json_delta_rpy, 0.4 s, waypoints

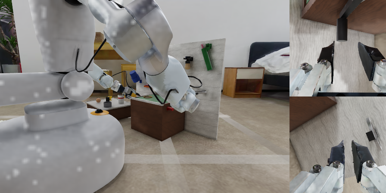R 523 -260 270, 85 49 -19, 38 -34 86, 9. L 548 220 197, 77 -43 -47, -55 -7 -83, 31. Camera -212 -768 448, 62 76 -18, 77 -63 0

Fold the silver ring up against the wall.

{"right": {"position": {"x": 37.0, "y": -11.2, "z": -1.1}, "rotation": {"roll": 6.2, "pitch": -8.7, "yaw": -5.0}, "grip": 0.03}}
